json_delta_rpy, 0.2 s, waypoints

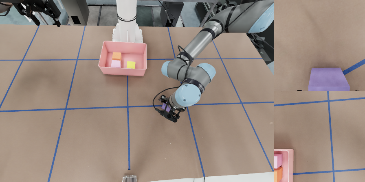R 309 -345 356, 0 0 -100, -8 -100 0, 88. L 611 250 52, -17 12 -98, -54 -84 0, 87. Camera 801 8 698, -41 7 -91, 5 100 5

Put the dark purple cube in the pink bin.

{"right": {"position": {"x": -0.1, "y": 0.1, "z": 0.0}}, "left": {"position": {"x": -1.1, "y": -1.9, "z": -5.1}, "rotation": {"roll": 0.0, "pitch": 0.2, "yaw": 0.0}}}
